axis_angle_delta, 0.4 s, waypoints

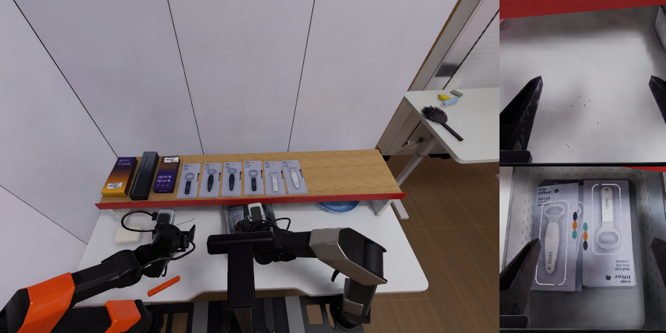R 259 -36 106, 79 11 -60, 13 -99 -1, 92. L 238 209 139, 81 -8 -58, -10 -100 0, 92. Camera -106 -14 840, 64 -2 -77, -5 -100 -1

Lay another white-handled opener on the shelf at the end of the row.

right position: -0.2 0.8 -1.1; rotation: -0.73 -0.17 0.67 0.4; gripper: 9.3
left position: 0.0 0.0 0.0; rotation: -0.03 0.71 0.71 0.1; gripper: 9.3
